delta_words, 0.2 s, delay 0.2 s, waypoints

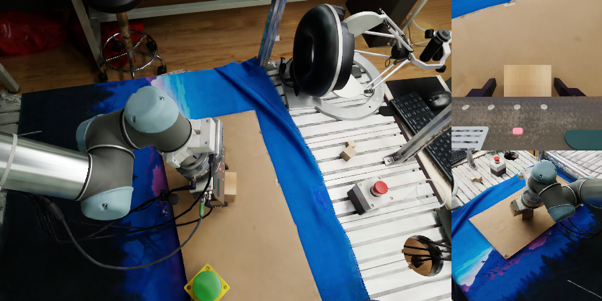R 54 782 289, 42 91 -2, -3 -1 -100, 94. Camera 822, 7 89 45, 100 -7 0

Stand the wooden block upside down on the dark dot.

R right 1 up 5 near 1 tipaway 1 tipleft 37 open 1
